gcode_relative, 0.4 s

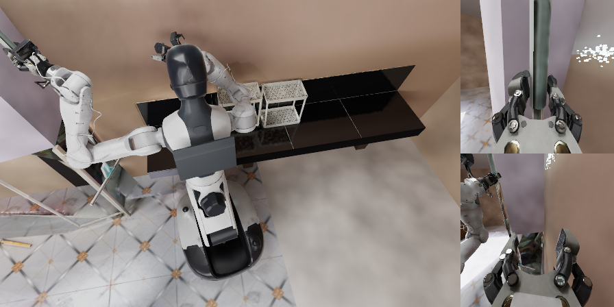R 387 98 721, 28 91 29, 96 -28 -4, 80. L 251 583 931, 56 69 46, 73 -67 11, 32. Camera -772 68 1480, 52 -16 -84, -31 -95 -1

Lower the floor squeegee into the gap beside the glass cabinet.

T1 G91 G1 X0.0 Y0.0 Z0.0 A0.0 B0.0 C0.0 S79.9
T2 G91 G1 X21.1 Y25.9 Z-94.2 A-0.7 B0.3 C7.6 S0.0
